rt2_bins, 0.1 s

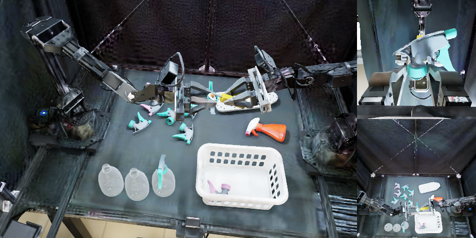R -71 -63 331, -17 94 -30, -98 -17 2, 19. L -81 -22 334, 10 -99 0, 99 10 0, 27. Camera -669 -1 900, 66 9 -75, 13 -99 0

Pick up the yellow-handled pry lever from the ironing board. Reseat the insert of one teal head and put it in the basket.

0 128 126 130 114 125 128 255 128 128 128 128 128 128 255
